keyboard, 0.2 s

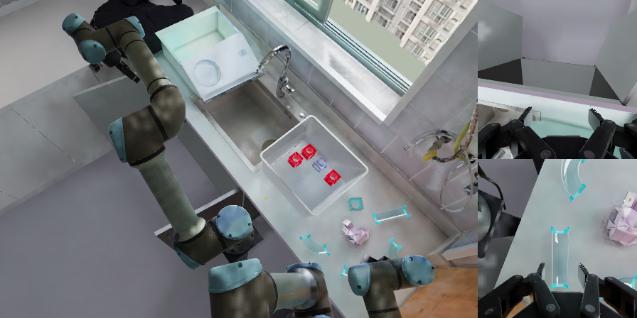R 448 1122 69, 0 100 0, 52 0 86, 57. L -450 1030 874, 37 93 6, -63 20 75, 88. Camera 1928, 0 91 42, 100 0 0

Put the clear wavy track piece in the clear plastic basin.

R> d2 f11 s1 z6
